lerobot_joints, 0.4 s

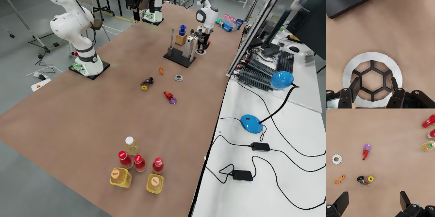R joints -2 -9 -3 -93 0 90 2, 517 -570 532, 7 -2 -100, -11 -99 1, 90. L joints -32 55 7 -75 -7 129 100, 663 207 17, -2 1 -100, -85 53 2, 58. Camera 834 -1081 767, -20 53 -83, 89 44 6
{"right_j1.pos": -2.0, "right_j2.pos": -8.8, "right_j3.pos": -2.7, "right_j4.pos": -93.2, "right_j5.pos": -0.4, "right_j6.pos": 89.8, "right_j7.pos": 2.1, "right_grip.pos": 99, "left_j1.pos": -31.6, "left_j2.pos": 54.9, "left_j3.pos": 6.8, "left_j4.pos": -75.0, "left_j5.pos": -6.9, "left_j6.pos": 128.7, "left_j7.pos": 99.8, "left_grip.pos": 63}

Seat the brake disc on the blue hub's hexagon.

{"right_j1.pos": -2.0, "right_j2.pos": -8.8, "right_j3.pos": -2.7, "right_j4.pos": -93.2, "right_j5.pos": -0.4, "right_j6.pos": 89.8, "right_j7.pos": 2.1, "right_grip.pos": 99, "left_j1.pos": -31.8, "left_j2.pos": 55.6, "left_j3.pos": 6.8, "left_j4.pos": -75.3, "left_j5.pos": -6.8, "left_j6.pos": 130.8, "left_j7.pos": 99.4, "left_grip.pos": 63}
